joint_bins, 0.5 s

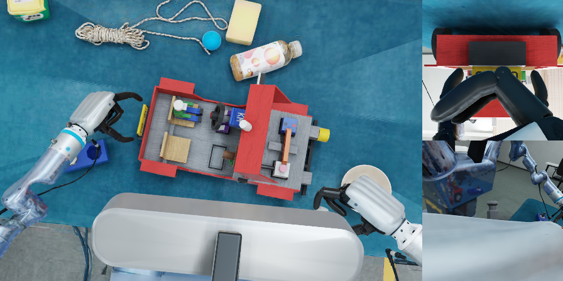R joints 54 -54 -45 -98 -104 99 45, 246 -200 270, -49 84 -25, 82 53 19, 29, tips -31 98 112, -51 120 134, -53 87 95, -55 85 65, -70 83 53. L joints -7 -98 -61 -81 -2 -5 92, 420 213 95, -7 -90 -42, 100 -8 -1, 88, tips 29 83 135, 43 155 140, 38 76 82, 48 74 63, 62 70 51. Camera 222 6 1112, 17 2 -99, 12 -99 0

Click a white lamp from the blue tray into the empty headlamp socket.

110 124 129 108 161 110 83 0 128 128 128 128 128 128 128 128 128 128 128 128 128 128 128 128 128 128 127 128 128 128 249 128 128 128 128 128 128 128 128 128 128 128 128 128 128 128
